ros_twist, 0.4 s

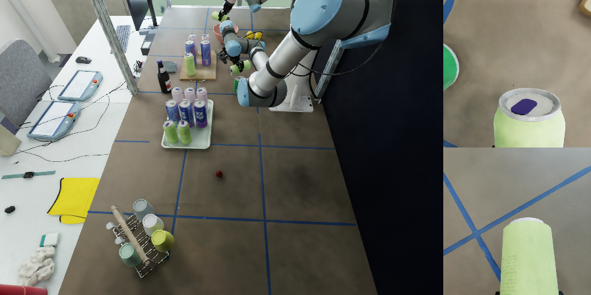R 445 -815 84, 39 -27 -88, -57 -82 0, 58. L 316 -160 83, -25 -17 -95, 56 -83 0, 58. Camera 379 1110 1009, 2 -57 -82, -100 -3 -1

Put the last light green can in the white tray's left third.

right_twist: {linear: {x: 0.000, y: 0.000, z: -0.001}, angular: {x: 0.00, y: 0.00, z: 0.00}}
right_gripper: {position: 0.018}
left_twist: {linear: {x: -0.001, y: 0.001, z: -0.002}, angular: {x: 0.00, y: 0.00, z: 0.00}}
left_gripper: {position: 0.017}
